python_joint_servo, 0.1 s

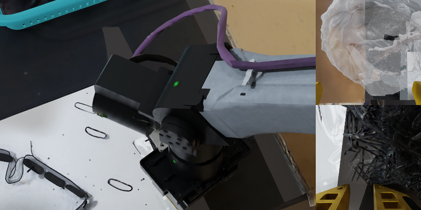R joints 41 92 48 -48 -1 26, 176 -146 12, -3 -1 -100, 26 -96 0, 21. L joints 12 76 98 -83 6 10, 275 347 309, 50 0 -87, 1 -100 0, 93. Camera -61 -3 889, 36 -15 -92, -38 -92 0
right.servo_j([0.724, 1.600, 0.838, -0.838, -0.016, 0.461])
right.gripper.move(0.021)
left.servo_j([0.209, 1.328, 1.711, -1.442, 0.108, 0.176])
left.gripper.move(0.093)

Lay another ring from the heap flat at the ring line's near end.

right.servo_j([0.715, 1.599, 0.850, -0.835, 0.001, 0.459])
right.gripper.move(0.022)
